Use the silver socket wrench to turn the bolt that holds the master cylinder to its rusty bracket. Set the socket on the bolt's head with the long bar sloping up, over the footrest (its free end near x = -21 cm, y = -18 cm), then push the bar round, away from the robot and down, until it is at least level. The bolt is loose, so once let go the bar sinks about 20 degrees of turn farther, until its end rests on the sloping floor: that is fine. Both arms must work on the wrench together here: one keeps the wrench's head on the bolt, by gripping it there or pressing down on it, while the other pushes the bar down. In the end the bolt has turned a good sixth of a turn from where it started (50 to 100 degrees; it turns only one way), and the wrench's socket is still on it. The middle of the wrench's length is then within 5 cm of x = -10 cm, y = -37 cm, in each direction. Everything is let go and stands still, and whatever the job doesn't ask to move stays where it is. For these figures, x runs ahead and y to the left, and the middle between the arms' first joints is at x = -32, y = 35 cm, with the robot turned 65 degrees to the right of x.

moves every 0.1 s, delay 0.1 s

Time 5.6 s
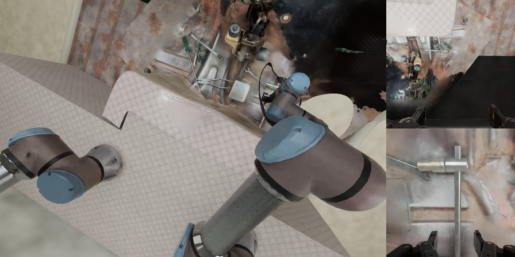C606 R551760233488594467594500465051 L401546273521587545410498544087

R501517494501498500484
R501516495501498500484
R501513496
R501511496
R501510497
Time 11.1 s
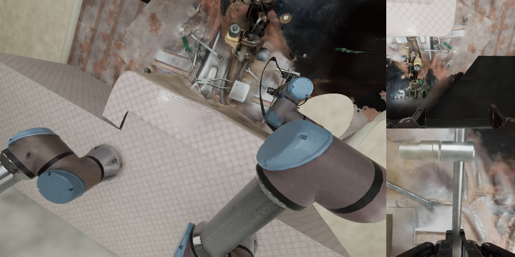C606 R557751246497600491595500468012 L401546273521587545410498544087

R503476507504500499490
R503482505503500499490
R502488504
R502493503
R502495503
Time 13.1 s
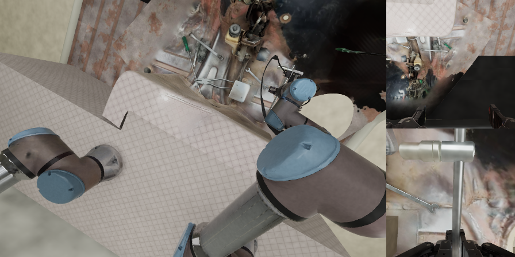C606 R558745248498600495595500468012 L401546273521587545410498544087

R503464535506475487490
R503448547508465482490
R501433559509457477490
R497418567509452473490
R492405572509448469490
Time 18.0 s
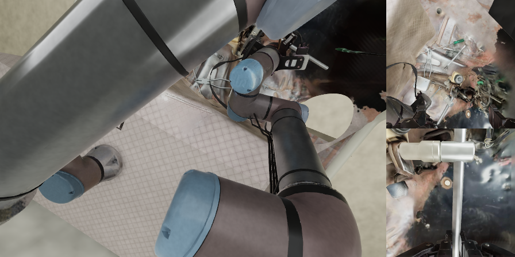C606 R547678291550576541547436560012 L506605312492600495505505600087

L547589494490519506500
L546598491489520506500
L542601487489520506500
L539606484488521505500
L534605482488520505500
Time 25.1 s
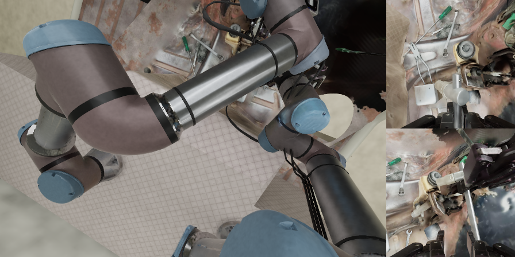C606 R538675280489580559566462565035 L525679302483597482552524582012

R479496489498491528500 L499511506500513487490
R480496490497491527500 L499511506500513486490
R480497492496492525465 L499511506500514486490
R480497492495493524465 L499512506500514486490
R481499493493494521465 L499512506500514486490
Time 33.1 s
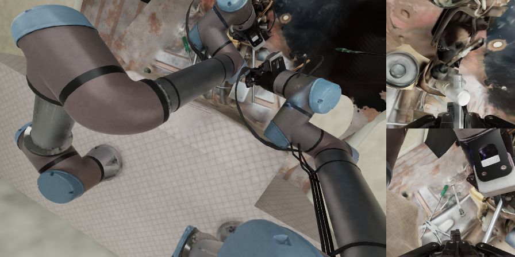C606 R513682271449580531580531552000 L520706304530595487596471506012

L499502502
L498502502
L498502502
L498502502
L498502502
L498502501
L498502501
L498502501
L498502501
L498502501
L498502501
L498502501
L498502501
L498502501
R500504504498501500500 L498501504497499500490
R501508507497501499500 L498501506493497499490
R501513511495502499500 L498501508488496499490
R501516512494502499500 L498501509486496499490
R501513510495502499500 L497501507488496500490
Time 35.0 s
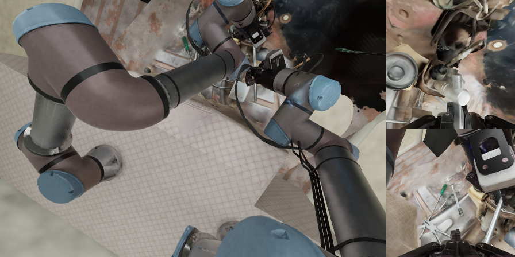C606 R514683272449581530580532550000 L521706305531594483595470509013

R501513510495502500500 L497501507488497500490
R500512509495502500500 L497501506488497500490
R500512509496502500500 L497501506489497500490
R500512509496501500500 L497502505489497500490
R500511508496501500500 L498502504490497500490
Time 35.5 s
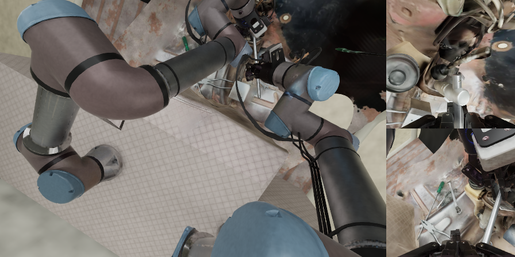C606 R514687275450582527582534547000 L521706307532590472595471516013

R500511508496501500500 L498502504491498500490
R500510507497501499500 L498502503492498500490
R500509507497501499500 L498502502493498500490
R500508506497501499500 L499502502494499500490
R500507505497501500500 L499502501495499500490
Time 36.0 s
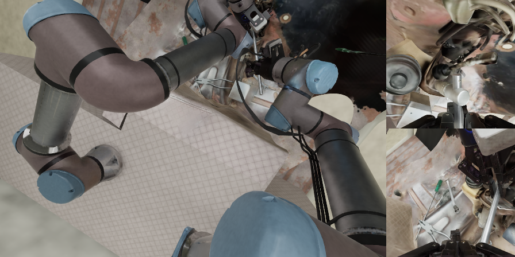C606 R514689278451584525582535545000 L520707308533588464594473520013

R500507505 L499502501496499500490
R500507504 L499501500496499500490
R500506504498501500500 L499501500497499500490
R500505503
R500505503
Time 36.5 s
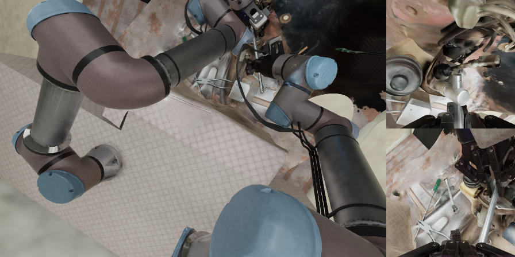C606 R515691279451584523583536544000 L520707308533586461594474523012

R500504503 L499501500
R500504502498500500500
R499504502 L499501500
R499504502 L499502499
R499504502498501500500
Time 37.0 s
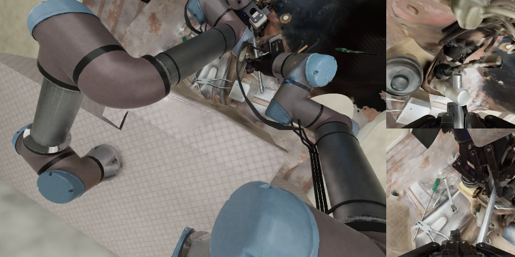C606 R515692280452585522583536543000 L520707308533585460594474523012

R500505502 L500501499499500500490
R500505502 L500501500
R500505503 L500501500
R500504503498500500500
R499504503 L500501499
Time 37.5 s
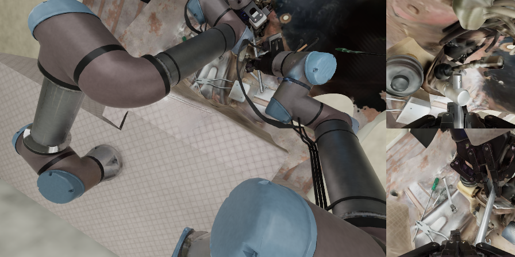C606 R515693281452585522583537542000 L520707308534585460594474524012

R499503502
R499502501
R499502500
hold
hold
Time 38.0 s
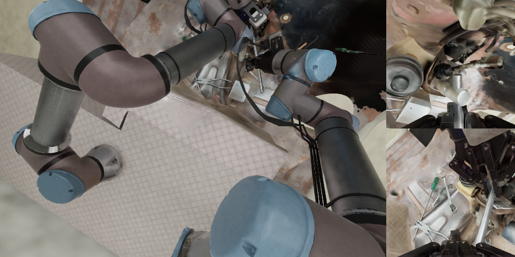C606 R515694282452585521583537541000 L520707308534585460594474524012

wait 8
R506503500
R511506499
R513507499
R517507499 L500502500501497502490
R519507499 L501502500501493504490
R521506499 L502502501502490505490
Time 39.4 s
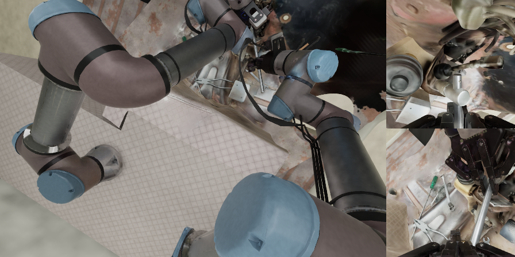C606 R517696281452585520583537541000 L520708308534585460594474524013

R522507499 L501502501503487507490
R523507500 L501502501503486507490
R523508501 L501502501503486508490
R524508502 L501502502503485508490
R524508503 L501502502503485508490
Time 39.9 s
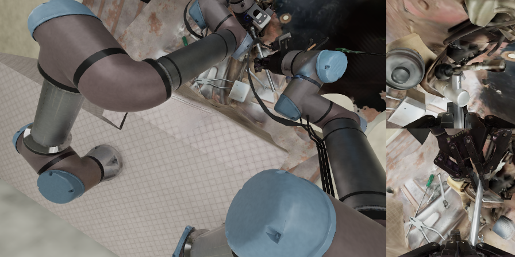C606 R523698281452585520583537541000 L521708308533588466591479535013

R524509503 L501502502503485508490
R524509504 L501502502503485507490
R524509505 L501502502503485507490
R523510506 L500502503503485507490
R523509507 L500502503503485508490
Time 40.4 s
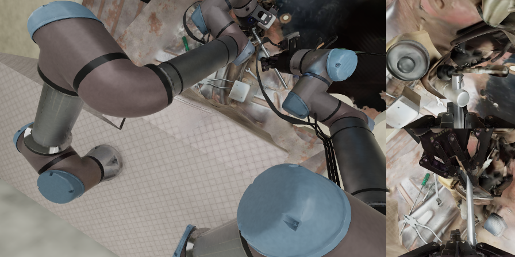C606 R530700282452585520583537541000 L522708308532591474586484548013

R522509507 L500502503503486508490
R521509507 L500502503504486508490
R520509508 L500502503504486508490
R520510508 L500502503504485508490
R519510509 L500502503503485507490
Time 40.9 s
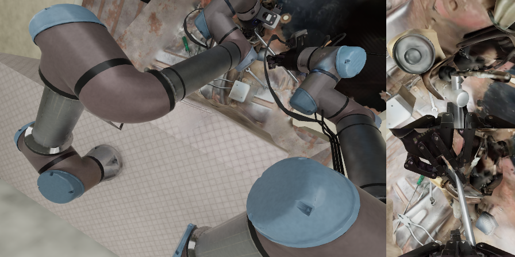C606 R536703284452585520583537541000 L523709309528594482579488560013

R519510510 L500502503503485507490
R518510510 L499502503503485507490
R518510511 L499502503503485508490
R518510512 L499502503503485508490
R517510512 L499502504503485508490
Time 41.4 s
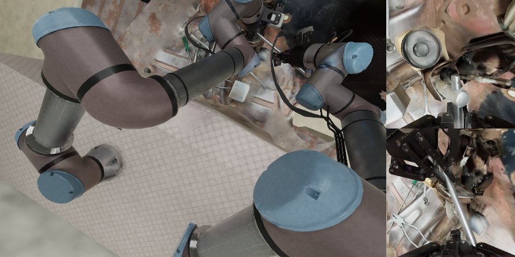C606 R541706287452585520583537541000 L524710310524597489570491571013

R517510513 L499502503503485508490
R513508510 L498502503502489506490
R512508510 L498502503502489506490
R511507510 L498501503502490505490
R510507509 L498501502502491505490
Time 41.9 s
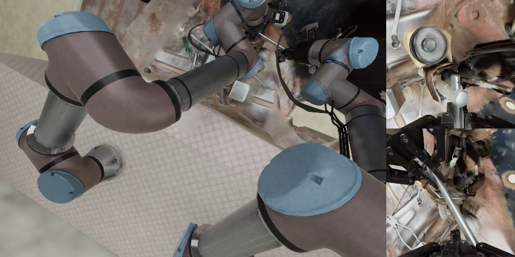C606 R545709291452585520583537541000 L524710311519598495560493580013

R510506509 L498501502502491505490
R510506509 L498502502502491505490
R509506509 L498502502502492505490
R508505508 L498502502502493504490
R507505508 L498502502501493504490
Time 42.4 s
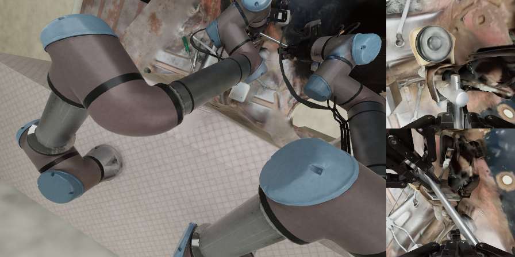C606 R547711293452585520583538541000 L525710311515599498553494585013

R507504507 L498502502501494504490
R506504507 L498502502501494503490
R506504506 L498501502501495503490
R506503506 L498501501501495503490
R505503505 L498501501501496503490
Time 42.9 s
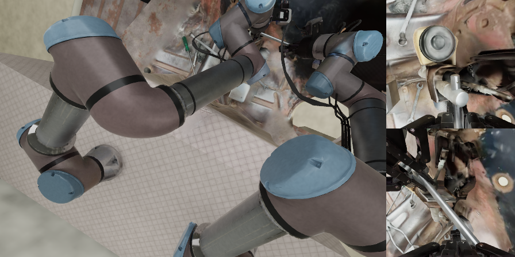C606 R548712295452585520583538541000 L525710312512599500548494588013

R505502504 L498501501501496503490
R504502504 L498501501501497502490
R504502504 L498501501501497502490
R504502504 L498501501501497502490
R504502504 L498501501500497502490
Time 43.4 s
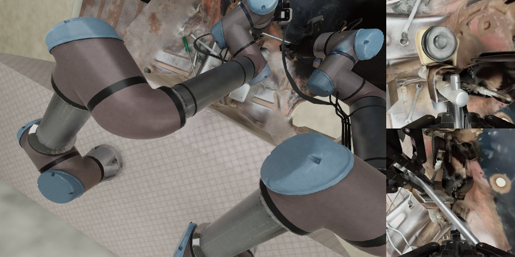C606 R549713296452585520583538541000 L525711312510600502545494589013

R504501504 L498501501500497502490
R504501504 L498501501500497502490
R503501504 L498501501500497502490
R503501503 L498501501501497502490
R503501503 L498501501501497502490
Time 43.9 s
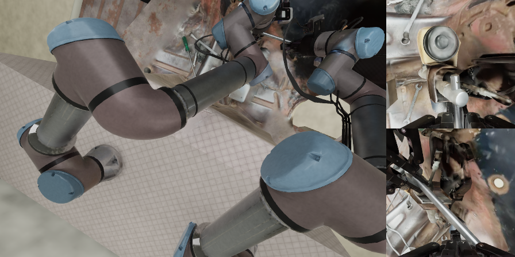C606 R550714297452585520583538541000 L525711312508600502542494591013

R503502503 L498501501501497502490
R503502504 L498501501501497502490
R503501503 L498501501
R502501502 L498501501
R502500501 L498501500
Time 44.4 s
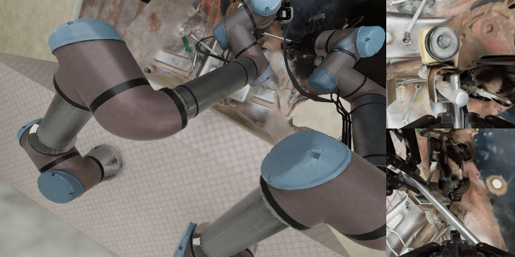C606 R551715298452585520583537541000 L525711313507600504539494592013

L498501500
L498501500
L498501500
L498501500
L498501500
L498501500
L498501500
L498501500
L498501500
L498501500
L498501500
R499497500 L498501500500500501526
R498495499 L498501500500500501526
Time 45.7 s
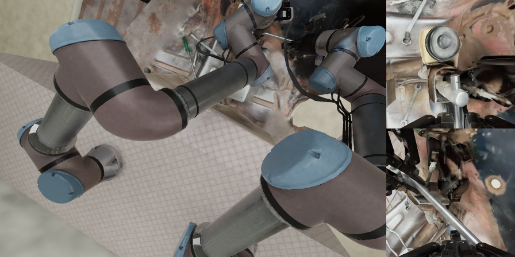C606 R551715298452585520583537541000 L525711313507600504539494592013

R498490497 L498500500500500501526
R497486495 L498500500500500501526
R496482494 L499493500500500500522
R496480493 L499487500500500500508
R496481494 L499481500
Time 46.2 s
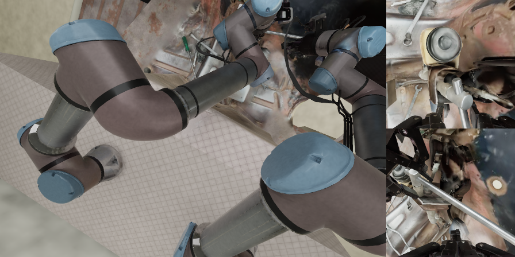C606 R551712298452585520583537541000 L524711312506600504539494592039

R497482494 L500475501
R497484495 L500472501
R497485495 L500472501
R497485495 L500471501
R497485495 L500471501
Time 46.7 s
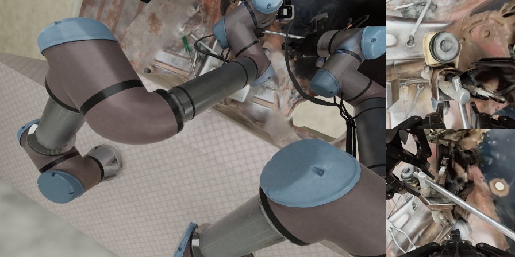C606 R550707296452585520583537541000 L524705312506600504539494592039

R497487495 L500474501
R498490496 L500480501
R498493497 L500486501
R499496498 L500490501
R499497499 L501493501
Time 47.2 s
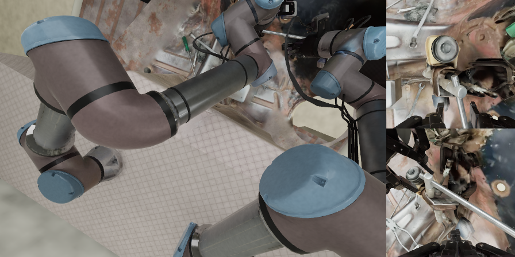C606 R549704295452585520583537541000 L524700312506600504539494592039

L501495501
L501497501
L501498501
hold
hold
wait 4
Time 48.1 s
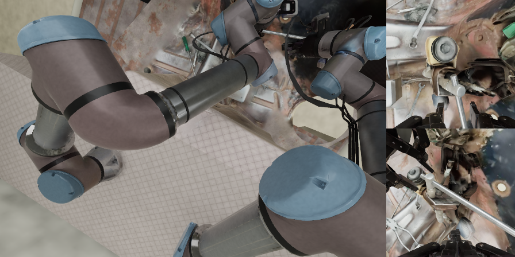C606 R549703295452585520583537541000 L524698312506600504539494592039

hold
hold
hold
hold
hold
